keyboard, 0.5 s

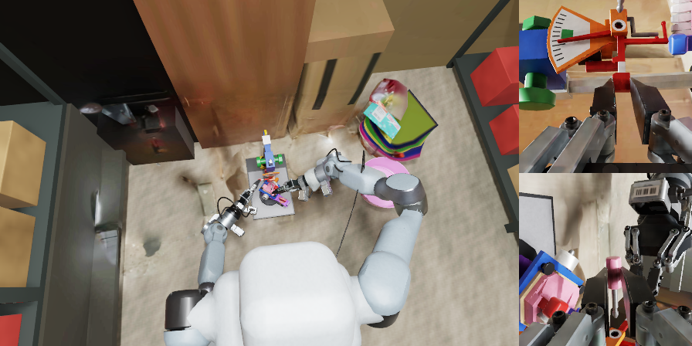R 46 1312 378, -86 47 -21, -46 -88 -13, 11. L -24 1312 428, 60 0 80, -4 100 3, 13. Camera 1493, -1 94 34, 100 1 0

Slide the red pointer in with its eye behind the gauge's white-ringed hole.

R> x11 L> r1 x13
